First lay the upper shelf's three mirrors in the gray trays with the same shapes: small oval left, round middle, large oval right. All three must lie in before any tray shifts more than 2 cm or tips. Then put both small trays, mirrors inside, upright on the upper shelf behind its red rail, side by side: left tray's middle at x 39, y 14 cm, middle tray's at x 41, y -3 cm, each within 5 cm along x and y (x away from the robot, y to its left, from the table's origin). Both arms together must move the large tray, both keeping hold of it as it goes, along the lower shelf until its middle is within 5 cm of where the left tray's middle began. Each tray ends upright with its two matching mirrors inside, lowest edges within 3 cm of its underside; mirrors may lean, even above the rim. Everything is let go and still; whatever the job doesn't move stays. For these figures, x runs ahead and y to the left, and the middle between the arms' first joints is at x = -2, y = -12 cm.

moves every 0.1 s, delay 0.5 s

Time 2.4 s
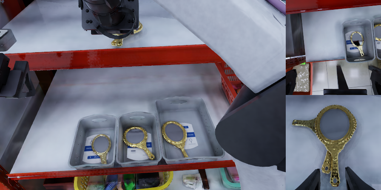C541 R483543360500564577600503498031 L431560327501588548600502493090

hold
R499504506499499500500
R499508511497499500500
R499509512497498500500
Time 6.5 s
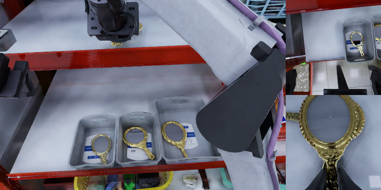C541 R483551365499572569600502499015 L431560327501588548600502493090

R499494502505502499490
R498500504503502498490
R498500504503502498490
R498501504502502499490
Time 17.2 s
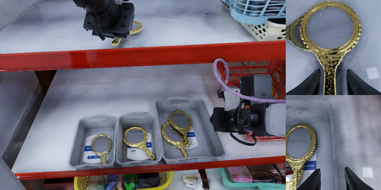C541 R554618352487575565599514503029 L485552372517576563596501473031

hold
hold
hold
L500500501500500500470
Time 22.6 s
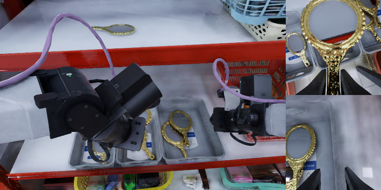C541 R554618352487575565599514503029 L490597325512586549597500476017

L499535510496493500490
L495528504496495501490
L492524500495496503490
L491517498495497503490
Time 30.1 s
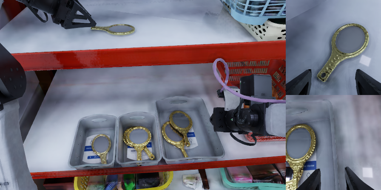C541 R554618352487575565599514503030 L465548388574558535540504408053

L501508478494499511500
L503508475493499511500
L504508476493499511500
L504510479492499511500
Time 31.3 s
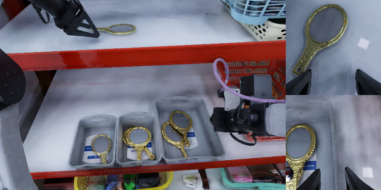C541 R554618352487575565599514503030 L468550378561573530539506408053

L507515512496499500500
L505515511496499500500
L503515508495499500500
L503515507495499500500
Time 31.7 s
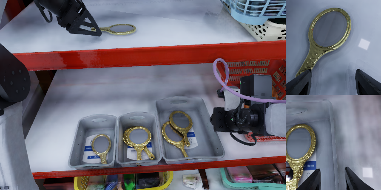C541 R554618352487575565599514503030 L469551380562573530539505408053

L503515507495499500500
L503515507495499500500
L502514506496499501500
L501510504497500501500
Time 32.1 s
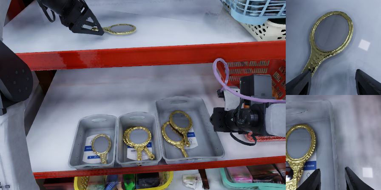C541 R554618352487575565599514503030 L470551381562572530539505408053

L500506502
L499506501
L499506500
L499506498
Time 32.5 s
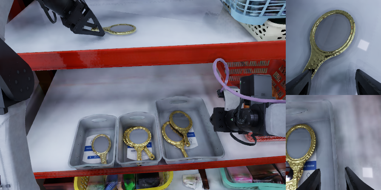C541 R554618352487575565599514503030 L471552382562573529540503408053

L499506498
L499506499
L499505499
L499505499
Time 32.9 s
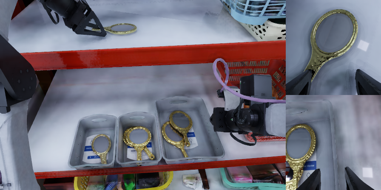C541 R554618352487575565599514503030 L471553383562572529539503408053

L499505499
L499505499
L499505499
L499504499
L499504499
L499504499
L499504499
L499504499
L499504499
L499504499
L501493501502500494500
L502482502506501487500
L494477503507500484500
L486472501508500483500
L477471504508498487500
L471472506509496492500
L482472504510498494500
L495473500510501495500
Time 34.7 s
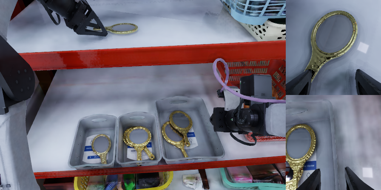C541 R554618352487575565599514503030 L472553383566569529539502408053

L502473497510503495500
L503473497510503495500
L503472497510503495500
L504473497510503495500
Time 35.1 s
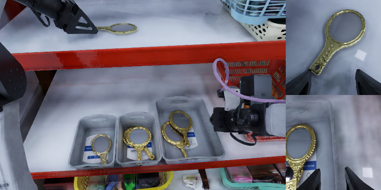C541 R554618352487575565599514503030 L464552386569564533544498410053

L503476497509503496500
L501483498506502497500
L500485498506501498500
L499491498503500499500
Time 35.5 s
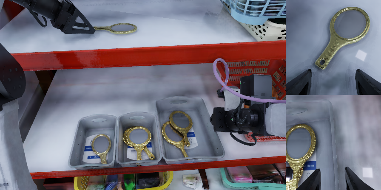C541 R554618352487575565599514503030 L463552386569564533545498411053

L499497498
L500497498
L500498498
L500498499
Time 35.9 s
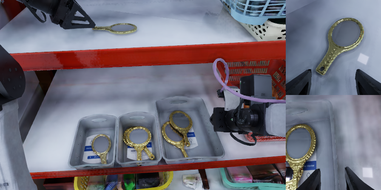C541 R554618352487575565599514503030 L464547386573559535542502409053

hold
hold
hold
hold
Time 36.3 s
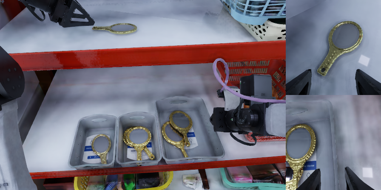C541 R554618352487575565599514503030 L464546386573558536542502409053

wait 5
L503508505499500502500
L506514509498500503500
L507520512497500505500
L508525513495500506500
L506529512494500506500
L503529510494500506500
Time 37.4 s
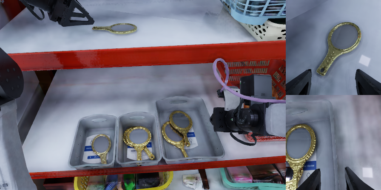C541 R554618352487575565599514503030 L464545385573558536542503409053

L502522500494499506500
L502518491493500507500
L504514483493500508500
L504506475493500510500
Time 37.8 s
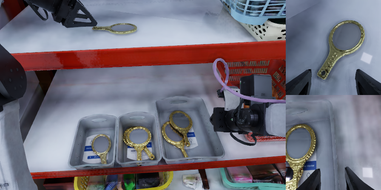C541 R554618352487575565599514503030 L466548387571561536542505409053

L506503470493500510500
L507503469493500511500
L505504477494500508500
L504504490495499504500
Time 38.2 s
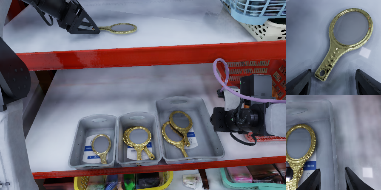C541 R554618352487575565599514503030 L466553388567567533542503409053

L503505500496498501500
L504505505497498500500
L506506507497499499500
L508509509497500499500
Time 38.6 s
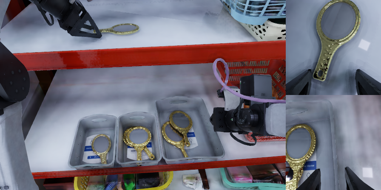C541 R554618352487575565599514503030 L468553381561574530541504409053

L508511510496500499500
L509511510496500498500
L509509510497500498500
L507509506497500498500
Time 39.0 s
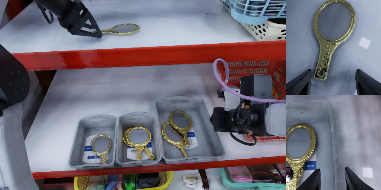C541 R554618352487575565599514503030 L469552380559575531542505409053

L506507505
L505508504
L505508503
L505508503497501499500
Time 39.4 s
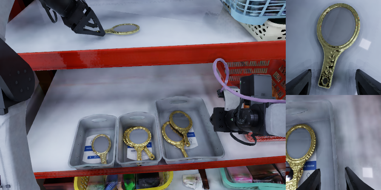C541 R554618352487575565599514503030 L470552382559574531542504409053

L505508502497501499500
L504508502497501499500
L503506501
L502503500
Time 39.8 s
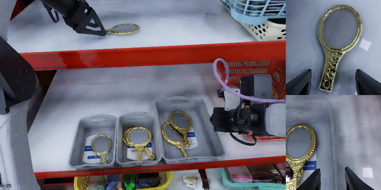C541 R554618352487575565599514503030 L471552383560574532543504410053

hold
hold
hold
hold
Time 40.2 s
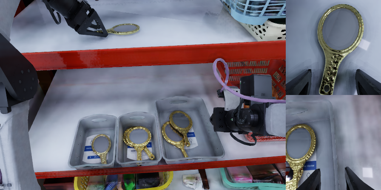C541 R554618352487575565599514503030 L472554384560574530542503409053

hold
hold
hold
hold
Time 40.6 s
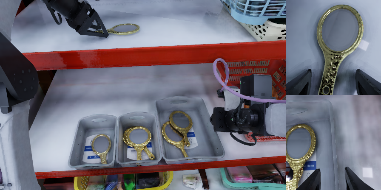C541 R554618352487575565599514503030 L472554384560574530542502409053

L499501501500499500460
L499502501500500500460
L499502499499500500466
L499502497499499501478
L498502497499499501478
L498502497499499501478
L498488495501499495490
L498474493503500489490
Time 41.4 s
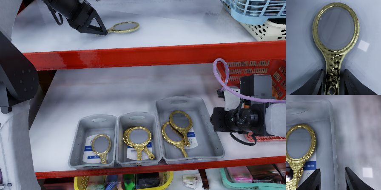C541 R554618352487575565599514503030 L473554385561573530542502409024

L491464491506498488490
L483454489509497488490
L485457490510497491490
L492462490510499494490
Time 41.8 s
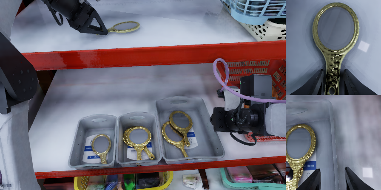C541 R554618352487575565599514503030 L473554385562572530542502409024

L500469490509501496490
L502475492508501497490
L502477493507501498490
L501477493507501498490
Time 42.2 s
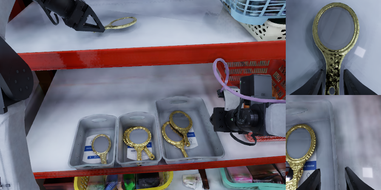C541 R554618352487575565599514503030 L470551384567567531544497410024

L501480495507500499490
L501486496505500499490
L500493498
L499501502
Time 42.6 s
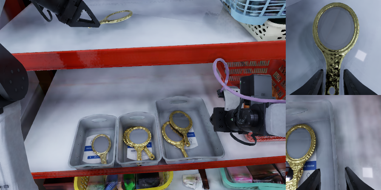C541 R554618352487575565599514503030 L469548383569565533545498411024

L499507505
L498507505
L498505505
L499505504
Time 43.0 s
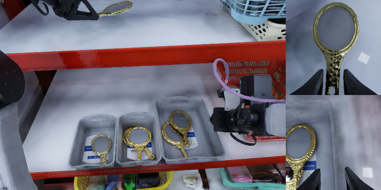C541 R554618352487575565599514503030 L469541381570561537545503411024

L499505504
L499505503
L499505503
L499505502
